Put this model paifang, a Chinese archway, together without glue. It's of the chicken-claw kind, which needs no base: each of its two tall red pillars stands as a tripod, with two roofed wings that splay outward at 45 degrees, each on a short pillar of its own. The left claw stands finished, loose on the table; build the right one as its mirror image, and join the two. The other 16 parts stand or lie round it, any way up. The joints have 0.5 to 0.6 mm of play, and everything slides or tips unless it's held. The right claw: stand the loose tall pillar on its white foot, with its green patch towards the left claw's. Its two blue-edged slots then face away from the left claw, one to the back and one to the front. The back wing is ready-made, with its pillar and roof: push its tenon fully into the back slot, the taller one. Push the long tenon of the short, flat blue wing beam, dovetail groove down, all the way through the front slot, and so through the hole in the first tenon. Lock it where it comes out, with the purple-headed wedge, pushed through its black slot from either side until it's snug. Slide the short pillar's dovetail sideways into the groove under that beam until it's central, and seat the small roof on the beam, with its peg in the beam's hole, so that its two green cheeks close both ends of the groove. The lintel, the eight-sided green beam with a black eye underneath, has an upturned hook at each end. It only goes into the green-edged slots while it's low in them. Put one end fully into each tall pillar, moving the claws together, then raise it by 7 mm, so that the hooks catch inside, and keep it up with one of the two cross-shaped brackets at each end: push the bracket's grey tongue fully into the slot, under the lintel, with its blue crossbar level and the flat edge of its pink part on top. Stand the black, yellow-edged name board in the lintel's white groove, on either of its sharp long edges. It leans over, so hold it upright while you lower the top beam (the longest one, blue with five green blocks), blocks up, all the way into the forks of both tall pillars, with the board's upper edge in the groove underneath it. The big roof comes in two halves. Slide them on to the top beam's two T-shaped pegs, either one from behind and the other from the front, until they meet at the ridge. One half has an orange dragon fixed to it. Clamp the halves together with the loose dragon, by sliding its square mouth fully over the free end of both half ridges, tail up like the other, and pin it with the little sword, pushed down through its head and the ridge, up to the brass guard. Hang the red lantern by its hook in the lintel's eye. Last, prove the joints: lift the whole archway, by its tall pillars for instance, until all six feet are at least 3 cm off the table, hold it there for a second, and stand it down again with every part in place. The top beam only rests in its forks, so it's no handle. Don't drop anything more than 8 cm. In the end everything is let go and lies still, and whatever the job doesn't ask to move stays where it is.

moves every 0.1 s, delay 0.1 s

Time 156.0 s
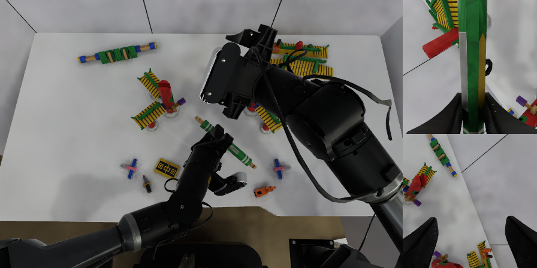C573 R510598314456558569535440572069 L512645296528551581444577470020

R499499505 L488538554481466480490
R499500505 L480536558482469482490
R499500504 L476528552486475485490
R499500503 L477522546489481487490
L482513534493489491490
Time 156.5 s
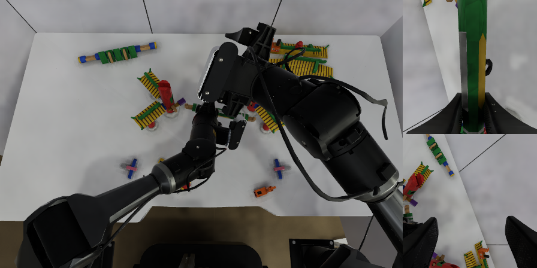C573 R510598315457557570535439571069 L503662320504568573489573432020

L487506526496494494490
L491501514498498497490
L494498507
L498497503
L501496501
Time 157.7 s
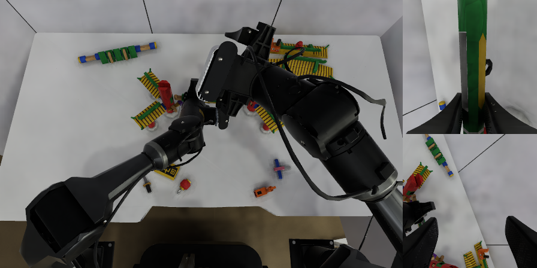C573 R510598316457557570535439571069 L498664327503571570496570429020

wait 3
L499500500
L498500500
L497500500
L496500500
L496500500
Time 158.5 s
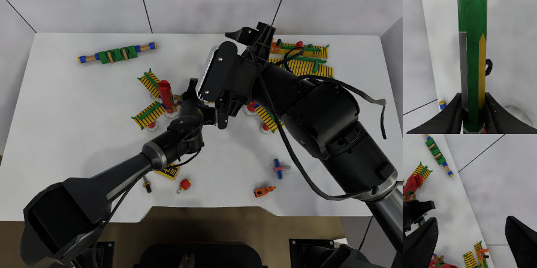C573 R510598316457557570535439571069 L498664327504571570496570429020

L495500501
L495500501
L495500501
L493500501
L493500501
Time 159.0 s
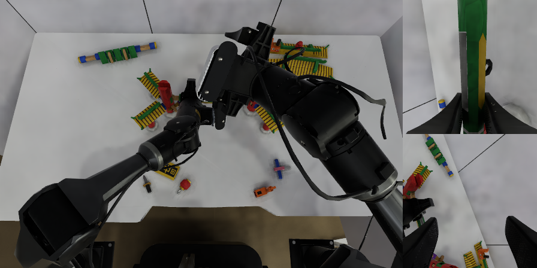C573 R510598316457557570535439571069 L496664326504571570496570429020

L492501502
L491500502
L491500502
L492501502
L492501502
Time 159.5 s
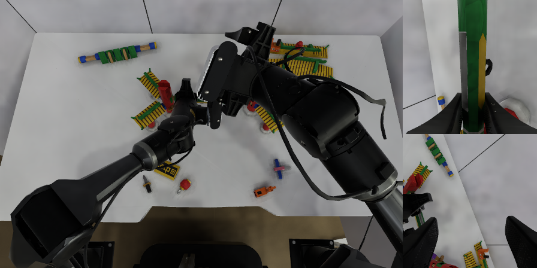C573 R510598316457557570535439571069 L493664327504572570497570429020

L494501502
L495500502
L497500502
L498501501
L498501501
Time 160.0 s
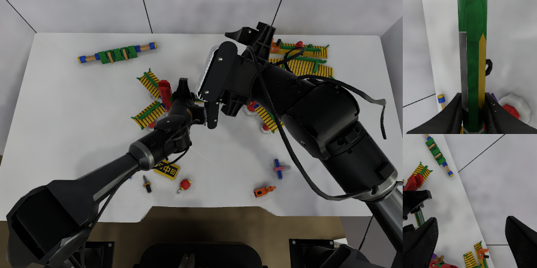C573 R510598316457557570535439571069 L492664327504571570497570429020

L498500501
hold
R507510501497503503495
R515521502494506506495
R526536502489510510491
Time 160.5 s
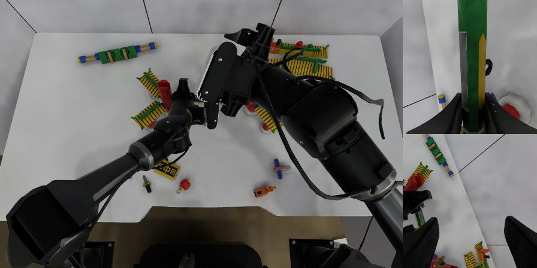C573 R511602316458558570537440571065 L492664327504571570496570429020

R536544503486514514493
R543551503484517518490
R546556503482518520493
R548560503482519521493
R548560503482519520500
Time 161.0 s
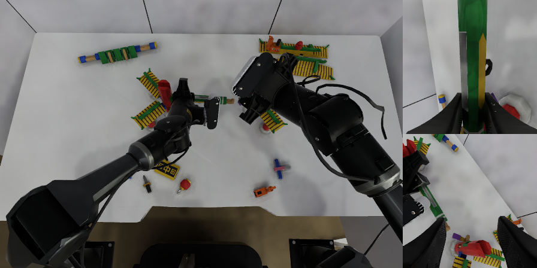C573 R529626318461566564564469570050 L492664327504571570496570429020

R544554503484517518500
R539548503486516516500
R530536502489512513500
R523531502491509510500
R513519500495505506500
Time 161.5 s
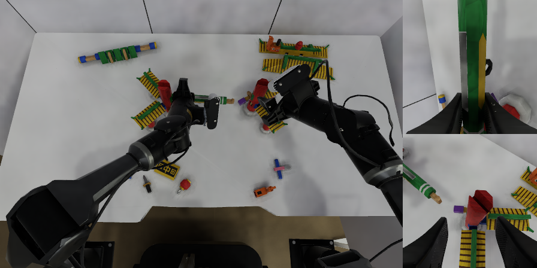C573 R544644319461570559582497558049 L492664327504571570496570429020

R506511499497502503500
R502505499
R502504499
R501504498
R501503498
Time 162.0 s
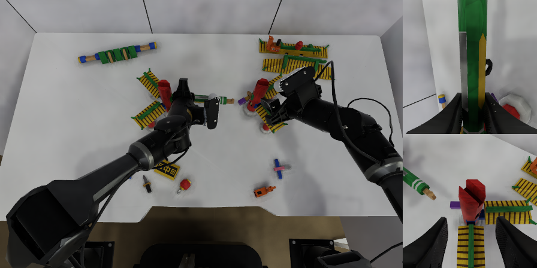C573 R546646320460570559583500556049 L492664327504571570496570429020

R501503498
R501503498
R500503498
R500502499
hold
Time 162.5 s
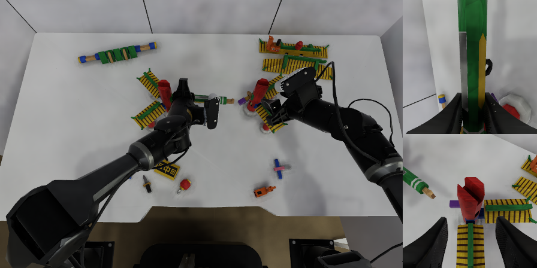C573 R546646319460571559583500556049 L492664327504571570496570429020

hold
hold
hold
R495506506 L500500501501499499490
R491512512501501500500
R488516517
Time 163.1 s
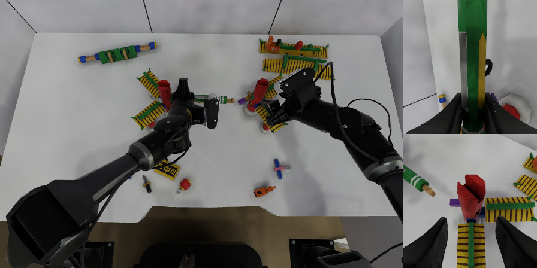C573 R546648320460572557583501556049 L492663327504571571497571429020

R487515520
R487513520
R487512521503500500500
R490507518503500500500
R493503514503500500500
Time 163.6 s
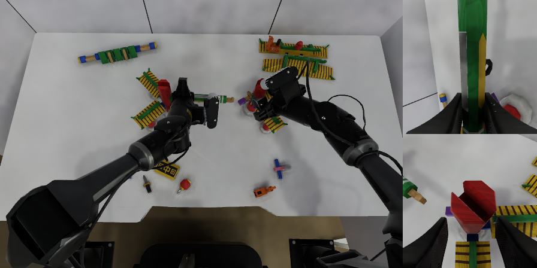C573 R541658326461572557583502555049 L491663327504570571497571430020

R495498510503500500500
R496496507503500500500
R497494505503500500500
R497494505503500500500
R498494504503500500460
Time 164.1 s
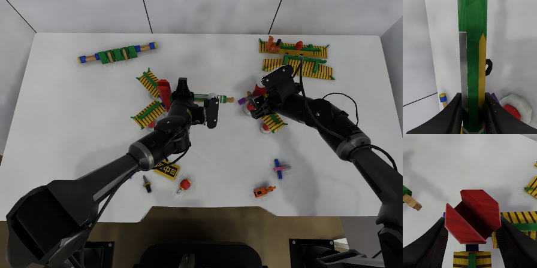C573 R540659328461572557583502555049 L491663327504570571497571430020

R498494504503500500460
R498495504502500500467
R499495503502501500471
R499496503502501500471
R500496502501501500471
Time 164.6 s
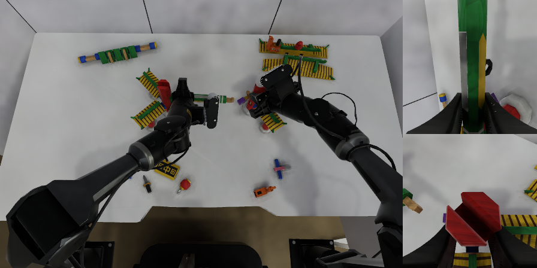C573 R540659328461571558583501556030 L491663327504570571497571430020

R501497501
R501497501
R500498500
hold
hold
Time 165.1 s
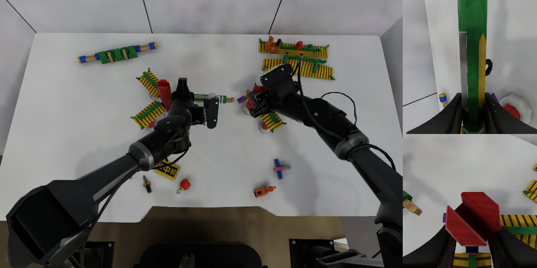C573 R540659328461571558584501555030 L491663327504570571497571430020

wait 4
R494499498500497500490
R488500495500495500490
R484500493500493500490
R482500492499492500490
R482500492499491500490
R482500492499491501490
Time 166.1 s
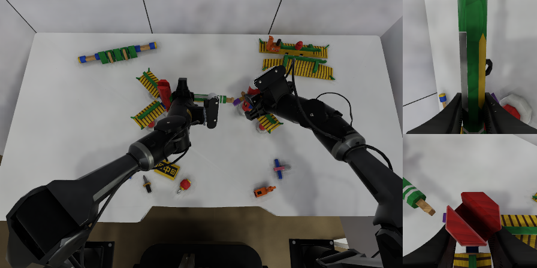C573 R535658326457572555579500561030 L491663327504570571497571430020

R482501493499491501490
R481501493499492501490
R486501495499494500490
R492501497499496500490
R497502499
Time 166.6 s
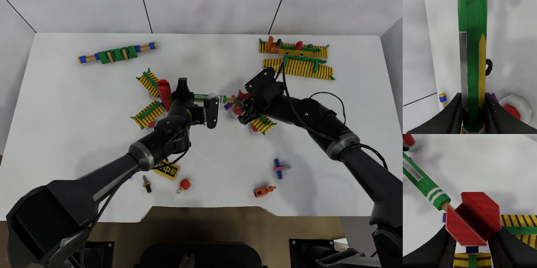C573 R529658324452571551573500568030 L491663327504570571497571430020

R499502499
R499502499
R499502499
R499502499
hold
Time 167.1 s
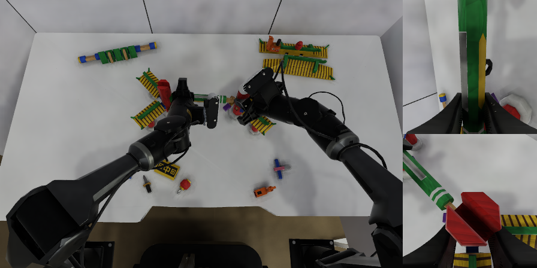C573 R529658324452572550572500569030 L491663327504570571497571430020

hold
hold
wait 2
R499501501500501500490
R498502501
R498502501
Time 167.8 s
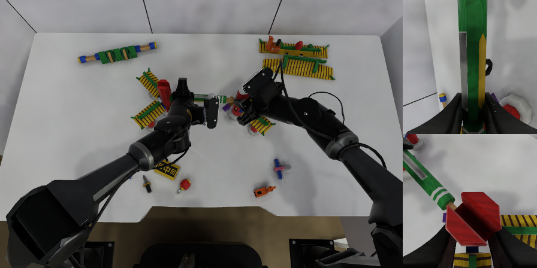C573 R528659324451572549572501569030 L491663327504570571497571430020

R498501502
R497501502
R497501502
R496500502
R496501502
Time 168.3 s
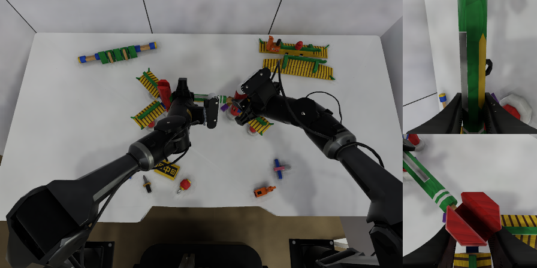C573 R527659324451572550572501569030 L491663327504570571497571430020

R496501501
R495501501
R493501501
R491500501
R492500501500501500490
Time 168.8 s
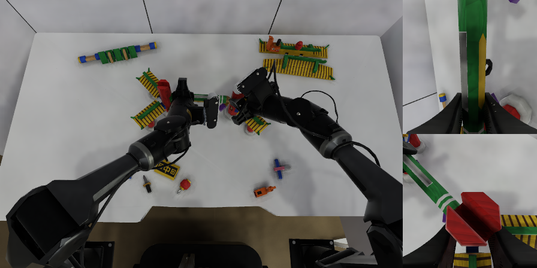C573 R524659324451572550572501569030 L491663327504570571498571430020

R493501501
R493501501
R493500501
R493500501
R495500501
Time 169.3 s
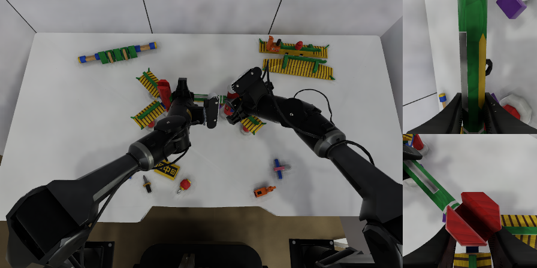C573 R522659324451572550572502569030 L491663327504570571498571430020

R497500501
R497501500
R498500500
R498500500
R498500500
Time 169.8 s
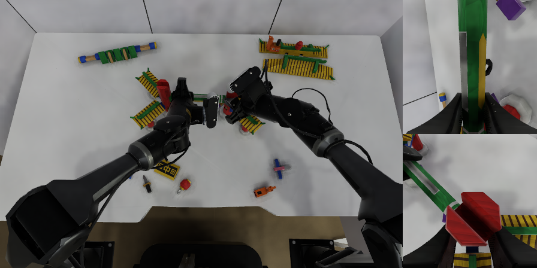C573 R522659325452572550573501569030 L491663327504570571498571430020

R498500500
hold
hold
hold
hold
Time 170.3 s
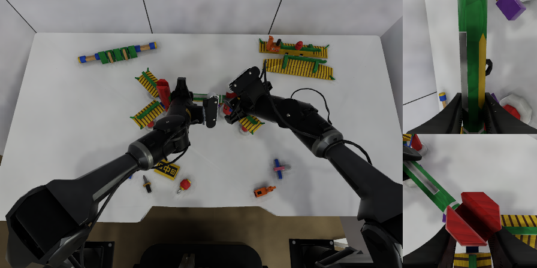C573 R521659325452572550573501568030 L491663327504570571498571430020

L501499499500500500515
L501499500500500500515
L501499500500500500512
hold
R502500501
R502500501
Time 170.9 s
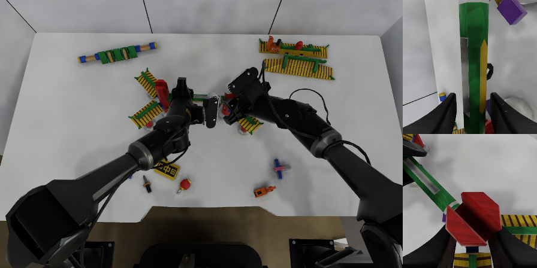C573 R520659324452572550573501569030 L491663327504570571497571430034

R501500501 L500500500
R500501502 L499500501
R499501502
R498501501
hold
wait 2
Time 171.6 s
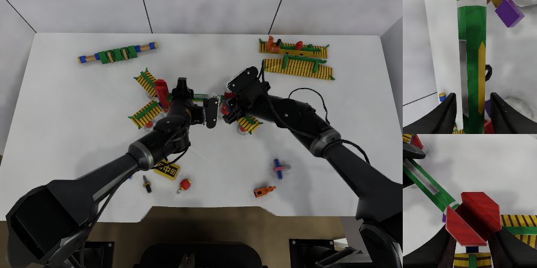C573 R520659325452572550573502568030 L491663327504570571497571430034

hold
R499501500500500500515
R499501500500500500515
R500500500500500500512
R502503498
R502505498
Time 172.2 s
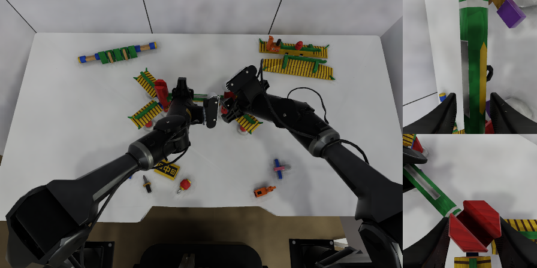C573 R519658325451571551573500568044 L491663327504570571497571430034

R502504498
R502504497
R508496492 L500494493
R513488486 L500487486
R516481482 L500482480
R518476482 L499480476
R518477482 L501482468499494494500
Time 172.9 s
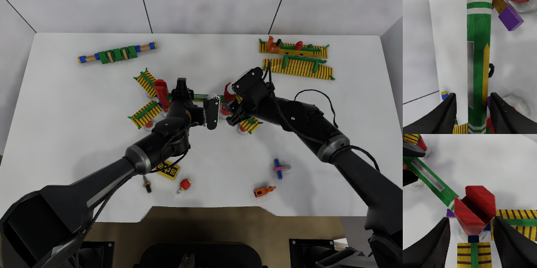C573 R523653321451571551573502568044 L492658324505570571499571430034

R518478481 L504484461498488488500
R524490473492506498500 L492481453497479479509
R531502465484512497500 L479478449496473473509
R540522455475519494494 L461476450496469469508
R546536448469524490494 L452475453496468468505
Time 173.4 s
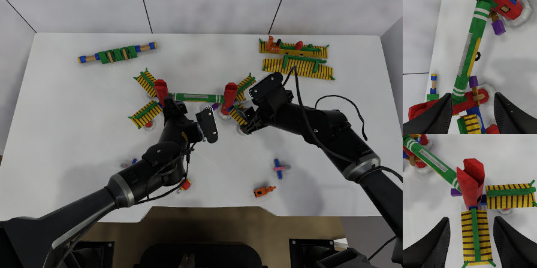C573 R531649312456577547578507562043 L489650308505570571533566432043

R549548447467527485493 L444476458496469469507
R550554448467528480500 L440478461496470470505
R544552455472524478500 L436480467497472472507
R537550460475520477500 L433482471497473473505
R527542470480514481500 L432483476497476476506
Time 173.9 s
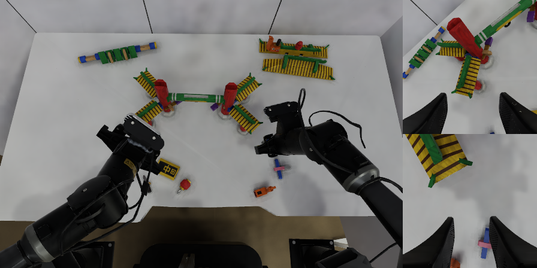C573 R551669291493598517597503523035 L462638291505570571585534460055

R521535478484509484500 L432485478497478478500
R513521487490505490500 L441488483498482482500
R508511492494502494500 L450491486498487486500
R504505495497500497500 L461493491499491489500
R503504496498499498500 L468493494500494490500
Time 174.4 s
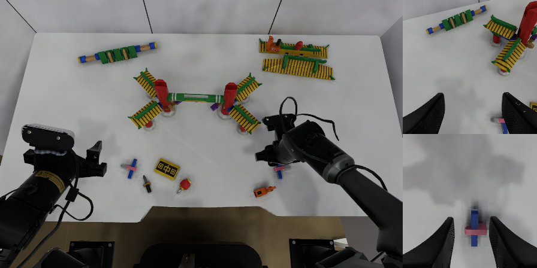C573 R556677286506600505599493515035 L436632284503572569599508488059

R503503496498499498500 L475494498501497493500
R503503496498499498500 L479493501502499495500
R503503496 L485493503503500497500
R502502497 L489493503503500499500
R501501498 L494495502
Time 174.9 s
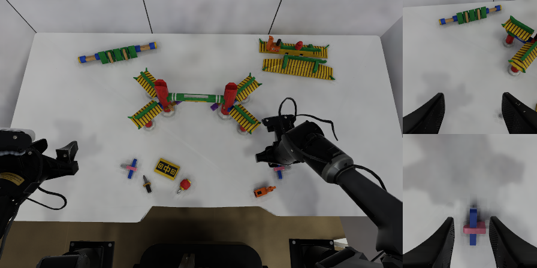C573 R556677285507600504598492516035 L426631284505572569600499494059

L498497501
hold
hold
hold
R501505501500501500500
R503509502500502500500
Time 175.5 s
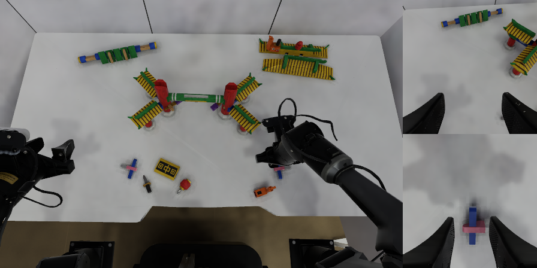C573 R556677285508600503598492516035 L425630284505572570600499494059

R503516502
R502520504
R501518505
R501514505
R500507505
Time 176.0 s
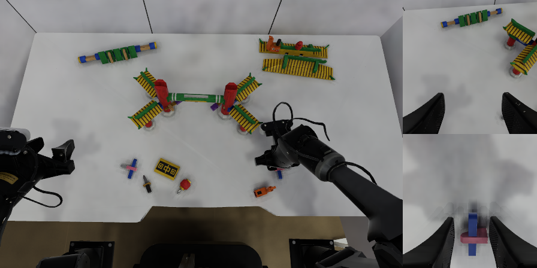C573 R557684284509600501598491516035 L426630284505572570600499493059

R500504505
R500501505
R500500504
R501500504502501501465
R501500504502501501465
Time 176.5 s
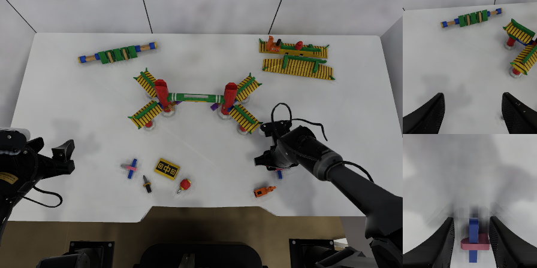C573 R557685284509600501598491516027 L426630284505572570600499493059

R500500503501501501481
R500500502501501500492
R500500502501501500493
R500500502501500501493
R500500502
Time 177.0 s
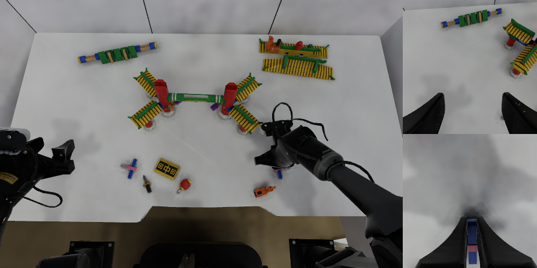C573 R558686285508600502599491515008 L426630284505572570600499493059

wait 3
R499491501500500500493 L512502499506505499493
R499482500 L523503498511509499493
R487472501502507504493 L541507496519516498488
R474464502503514509493 L551509496523520497492
R459456504505523514493 L561510495525524495488
